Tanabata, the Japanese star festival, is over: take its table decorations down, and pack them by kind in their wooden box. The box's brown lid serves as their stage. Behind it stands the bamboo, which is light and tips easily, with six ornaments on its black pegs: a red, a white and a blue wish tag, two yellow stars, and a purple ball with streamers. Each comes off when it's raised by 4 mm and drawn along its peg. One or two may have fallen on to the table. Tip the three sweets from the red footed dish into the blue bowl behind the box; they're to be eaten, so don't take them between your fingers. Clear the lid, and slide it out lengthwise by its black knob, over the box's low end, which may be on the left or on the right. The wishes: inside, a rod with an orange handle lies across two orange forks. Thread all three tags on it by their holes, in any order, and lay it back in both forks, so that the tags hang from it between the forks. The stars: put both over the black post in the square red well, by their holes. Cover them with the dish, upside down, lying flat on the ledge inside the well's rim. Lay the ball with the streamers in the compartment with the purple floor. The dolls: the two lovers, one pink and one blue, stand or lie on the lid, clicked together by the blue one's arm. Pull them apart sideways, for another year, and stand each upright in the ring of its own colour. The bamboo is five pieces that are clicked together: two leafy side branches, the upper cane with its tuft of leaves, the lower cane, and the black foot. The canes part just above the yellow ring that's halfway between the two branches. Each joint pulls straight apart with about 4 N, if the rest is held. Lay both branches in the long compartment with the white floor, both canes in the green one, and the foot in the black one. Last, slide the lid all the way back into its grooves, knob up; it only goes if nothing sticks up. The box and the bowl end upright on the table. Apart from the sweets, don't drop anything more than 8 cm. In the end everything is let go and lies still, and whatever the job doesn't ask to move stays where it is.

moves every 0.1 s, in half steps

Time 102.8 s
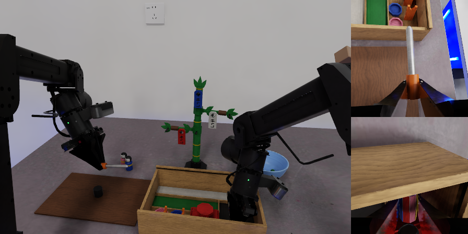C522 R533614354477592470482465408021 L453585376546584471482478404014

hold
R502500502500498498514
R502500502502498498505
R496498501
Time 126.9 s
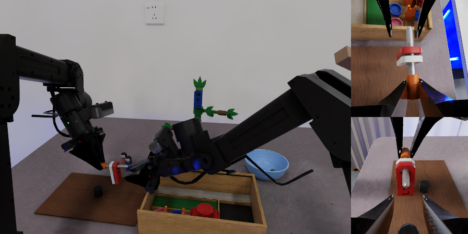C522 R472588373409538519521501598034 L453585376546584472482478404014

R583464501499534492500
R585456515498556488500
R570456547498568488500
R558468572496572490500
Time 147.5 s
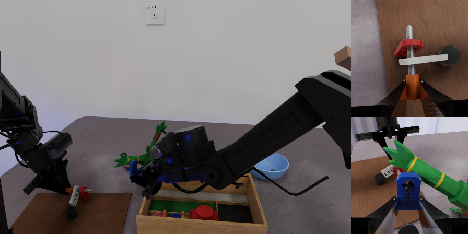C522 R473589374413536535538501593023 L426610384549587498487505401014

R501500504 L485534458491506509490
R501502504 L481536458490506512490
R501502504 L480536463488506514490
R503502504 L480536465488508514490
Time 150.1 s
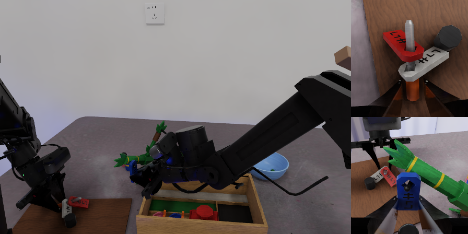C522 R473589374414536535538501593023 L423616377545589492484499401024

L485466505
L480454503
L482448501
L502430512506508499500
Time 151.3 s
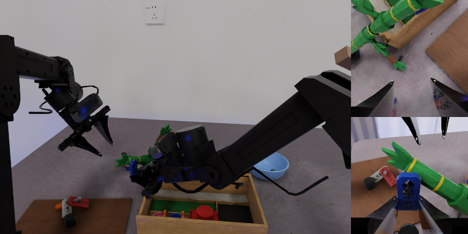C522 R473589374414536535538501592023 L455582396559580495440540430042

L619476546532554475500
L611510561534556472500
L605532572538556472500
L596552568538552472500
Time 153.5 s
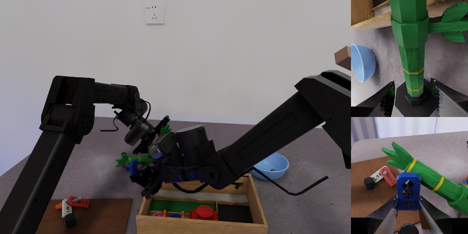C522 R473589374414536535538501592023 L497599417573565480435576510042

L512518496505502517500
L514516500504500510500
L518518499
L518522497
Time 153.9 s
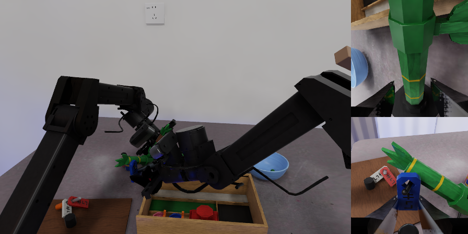C522 R473589374414536535538501592023 L501602416568570481430571512042

L512516498
L504508499
L500504500500500502471
L498502500500500502471
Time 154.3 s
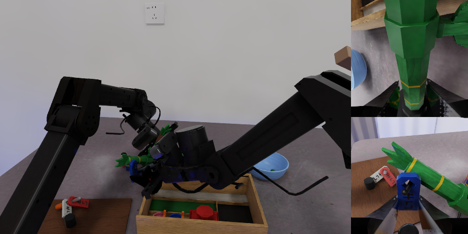C522 R473589374414536535538501592023 L502603416568571481430571512027

L500502500500500502482
L500500500500500502489
L500500500500500502489
L500500500500500502489
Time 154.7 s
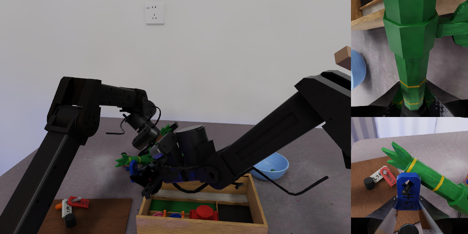C522 R473589374414536535538501592023 L502603416568571481430570512024

hold
hold
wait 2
R500498500 L498500502
R500496502 L497496505500498500490
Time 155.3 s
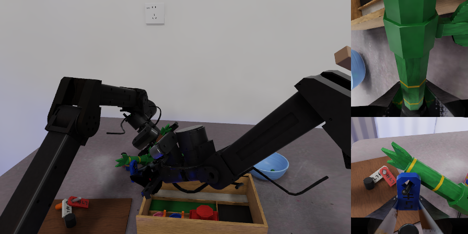C522 R473589374414536536538501592023 L502603416567571481429570512024

R501492504 L495494509500496500490
R501488508 L494490513500494498490
R502484510 L491484518500492498490
R504480512 L493478519499490496490
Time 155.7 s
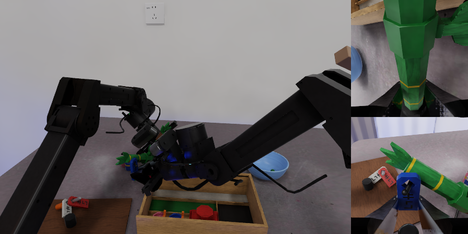C522 R473588376414537535539501592023 L500603418567573484428568509024

R506474513 L494474523499490496490
R508470515 L496470525499488494490
R509468517 L496470525497486492490
R511468516 L494472525495484493490
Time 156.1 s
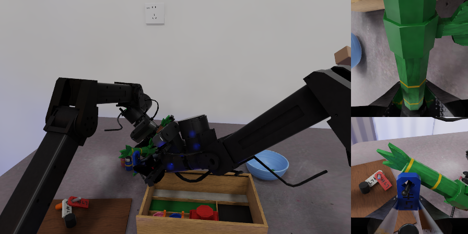C522 R475584379414537536539502592023 L498600423567573488427568502024

R515466520504496501490 L496474527493484493490
R517466519 L496474527491482491490
R522464523 L496478527489480492490
R524462524 L496478527486478490490
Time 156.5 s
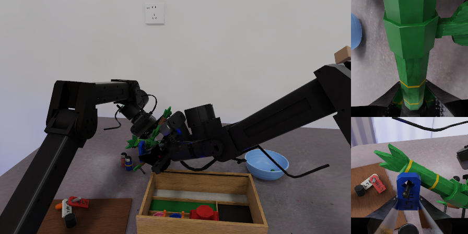C522 R478580383414537535538501593023 L496598428569572493427568488024

R529460528 L500480526484476488490
R531460531 L502482526482474487490
R531458531 L506482523479474485490
R531456529502498500490 L509480519479476485490
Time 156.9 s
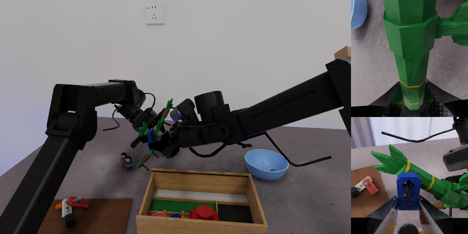C522 R484574389414537535538502593024 L494598432571571496432566466024

R531454527 L512478512477478483490
R531452527504496499490 L515478508477480483490
R531454527504494501490 L515480506477480483490
R529456530504494501490 L515480508477480483490
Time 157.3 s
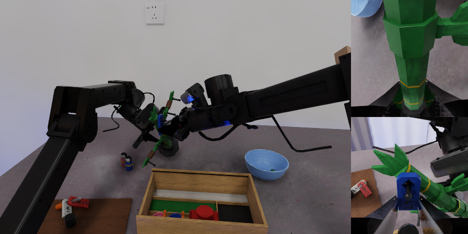C522 R490566396413537534537501593024 L495598434574567495442561446024

R525462532502494502490 L514480510477480485490
R525466532502492500490 L513482508477480485490
R523466531502492500490 L515482506477480485490
R523466531502492500490 L515480504477480483490
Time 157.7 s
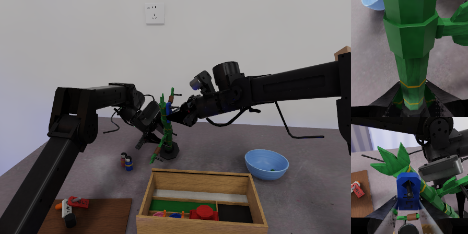C522 R496560403413538533535501594024 L496598434577563495453551428024

R521464529502490502490 L516474501477480485490
R521462529502488502490 L518472501477482485490
R523466527502488502490 L520474497477482485490
R522470525502488502490 L521478493475484486490
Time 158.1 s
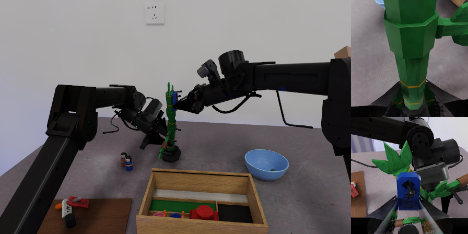C522 R500555411412538530532500595024 L499598432580560494466538414024

R522474525503488504490 L523480490475484486490
R520476523503488504490 L522482488473486486490
R522482521502488502490 L524484486474486488490
R521486517502488502490 L523486482476488488490
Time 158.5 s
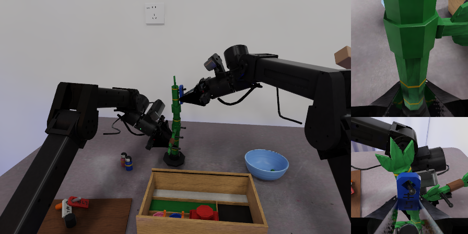C522 R505553417412538527529499596024 L502599429582556491476521405024

R520492513501488504490 L521488482478490489490
R518494511501490504490 L520488485480492489490
R517498507503490504490 L520490485480492489490
R517500503503490504490 L519490483482494491490
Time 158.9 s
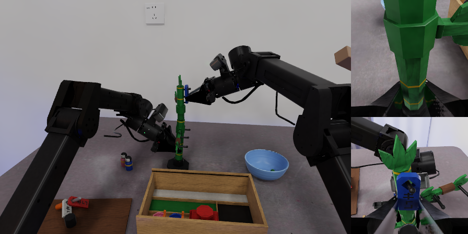C522 R509554421411539524526499597024 L505600425583554489482508402024

R514502500503490504490 L518492485486496490490
R512502496501490504490 L516492487491498491490
R507506493501492504490 L513496490493500493490
R504508489499494504490 L511498490497502494490
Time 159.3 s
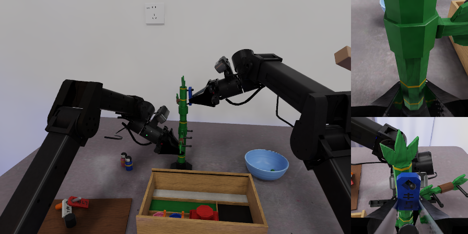C522 R511556422410538522523499597024 L507601423584552487485500401024

R501504494 L509498492499502494490
L507498495499502494490
L507498495
L507498495
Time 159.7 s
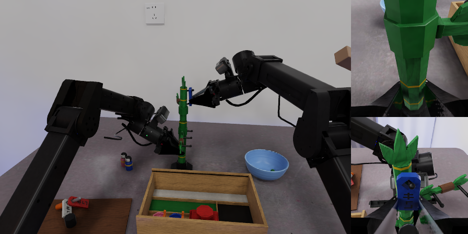C522 R511556421409537521522498598023 L507601423585551487485500401024

R499502496 L505498495
L505498495
L505498495
L506498497
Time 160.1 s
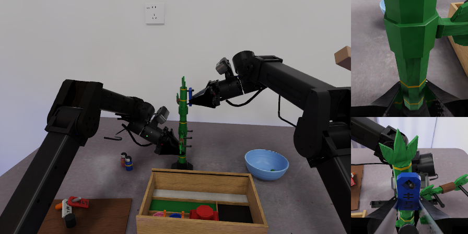C522 R511556421409536520521499598023 L508601423586550487485500401024

L504498497
L504498497
L504498497
hold
hold
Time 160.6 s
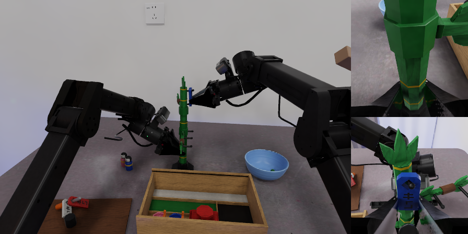C522 R511556421409536520521499598023 L508601422586550486484500401024

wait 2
R502500502
R502498502
R503496504
R503494504
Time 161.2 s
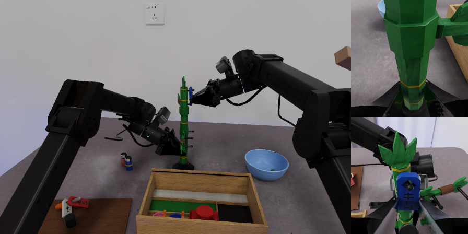C522 R512555421410537521522499598024 L509601422586549486484500401024

L496500503
L496500503
R506498501 L496500503
R512498500 L496500503
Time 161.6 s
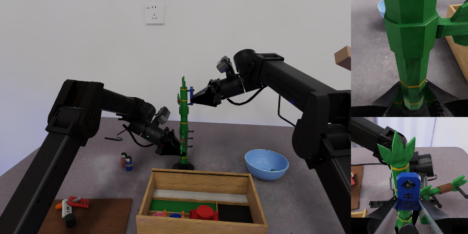C522 R513555421410538521522499598024 L509601422586549486484499401024

R516498497 L496500503
R515498494
R521494493
R527492492
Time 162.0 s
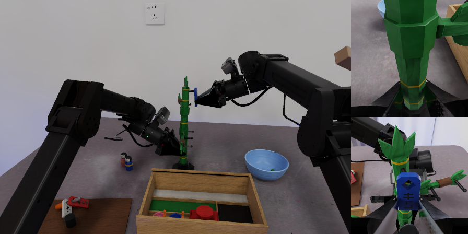C522 R516556420410538521522500598024 L509601422586549485484499401024

R532490487
R534488482
R518484485503496504490
R504486489503496504490
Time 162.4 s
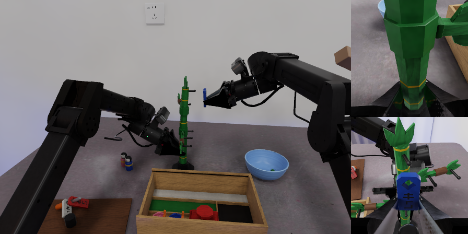C522 R522556419410538521523500597024 L508601422586549486484499401024

R497490492
R495488495
R495486495503496504490
R495486495
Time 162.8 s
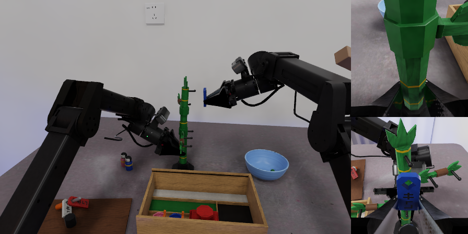C522 R522555418410538521522499598024 L508601422586549486484499401024

R495492497
hold
hold
hold
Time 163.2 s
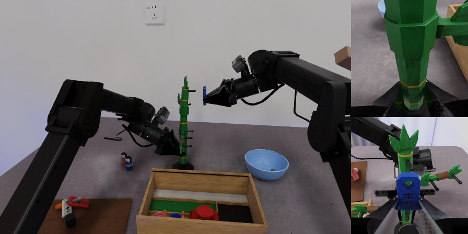C522 R521554418409537520521499598024 L508601422586549486484499401024

hold
hold
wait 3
L507496505
L515490508
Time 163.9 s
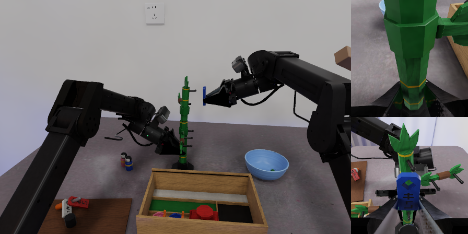C522 R521554418409537520521499598024 L508601423585550487484501401024

L526492508498502498490
L534494507495504497490
L537494504495504495490
L537494504495504495490
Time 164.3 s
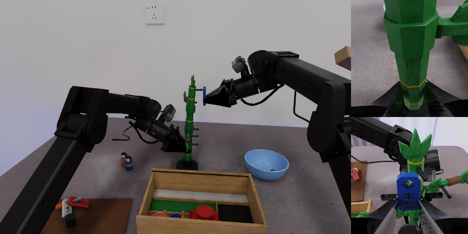C522 R521554418409537520521499598024 L514601426585551486483502401024

L531498501495504495490
L522500496493502495490
L513504494493502497490
L509506492495502497490
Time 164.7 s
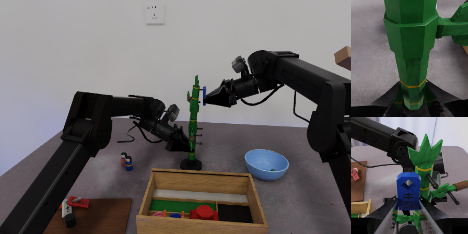C522 R521554418409537520521499598024 L516601427585551486483501401024

L509506491495502497490
L507504491495502497490
L507504491496502499517
L507506491496502499517
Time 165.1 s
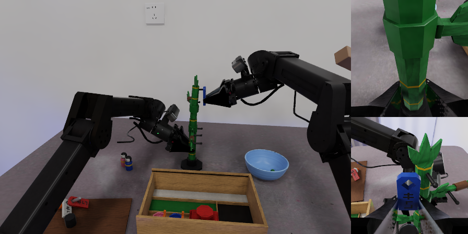C522 R521555418409537520521499598024 L516601427586550486483502402033

L505506491496502499512
L503504493
L503502493
L501502496
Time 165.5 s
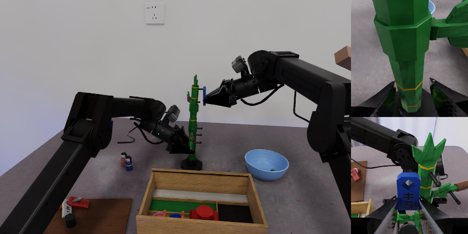C522 R521555418409537520521499598024 L517602426586549485482501402039

hold
L482490501
L462476506
L447470511
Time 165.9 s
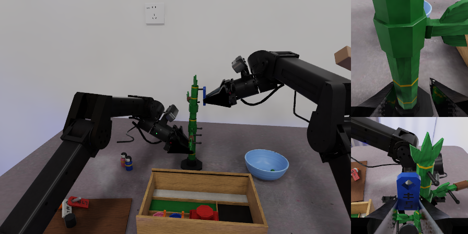C522 R521555418409537520521499598024 L514601426586549483481499402039

L439468512502500502500
L413482512505496505487
L388498512508494509487
L369506503508494513492
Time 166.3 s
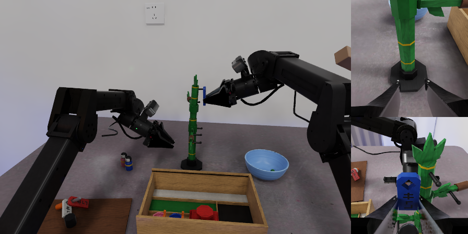C522 R521555418409537520521499598024 L495599429585552487486500401028

L360508496511494516500
L359504482508496515500
L362504472508498515500
L365502457506500513500
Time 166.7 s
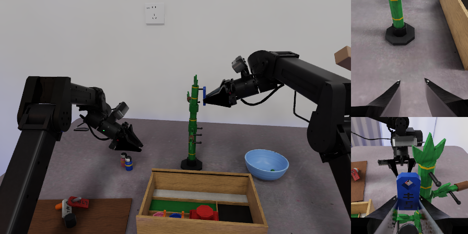C522 R521555418409537520521499598024 L469600425581559493490502401027

L368500446506500513500
L374498433504502512500
L378496422504502510500
L390492408503504506500
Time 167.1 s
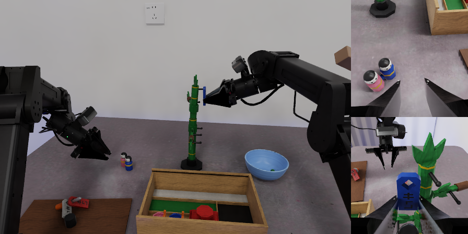C522 R521555418409537520521499598024 L445600413578563495492503400027

L397488399503506504500
L411486387500508502500
L421484377500508500500
L434500377501508494500
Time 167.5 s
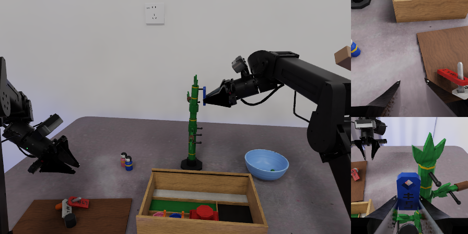C522 R521555418409537520521499598024 L428598392578562495491503400027

L440516378502508488500
L456544414504508485500
L470562450506508487500
L484560476505508491500
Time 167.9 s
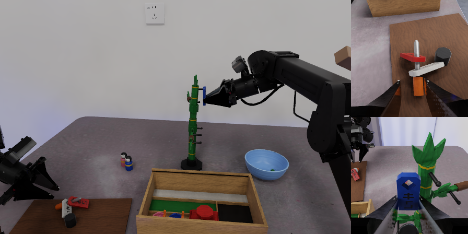C522 R521555418409537520521499598024 L420608378584554495490506401027

L490546487503506495500
L497520492
L499506492
L501496492
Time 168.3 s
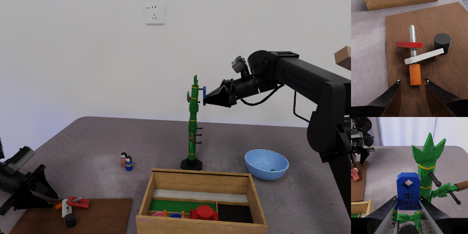C522 R521555418409537520521499598024 L419613378584554495488508401027

L501496492
L501496492
L501496492
L501496492
L501496494
L501496496
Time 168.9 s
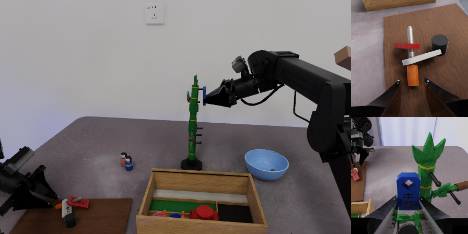C522 R521555418409537520521499598024 L419612377584553493488507401027

hold
hold
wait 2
L514508498500500502500
L528518498503500504500
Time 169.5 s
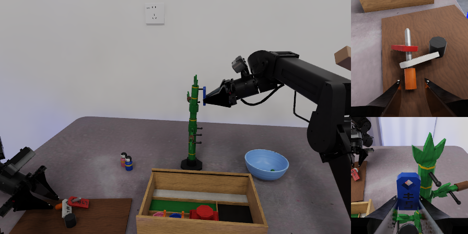C522 R521555418409537520521499598024 L421613376584554492487507401027

L527520504
L519516507
L509508507
L505504507
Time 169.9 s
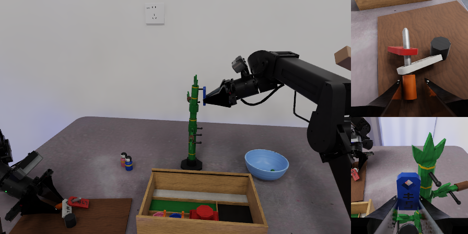C522 R521555418409537520521499598024 L424615376583555492486508401027

L503500508500496500480
L503500506500496500481
L503500506502498500491
L503500504500498500494
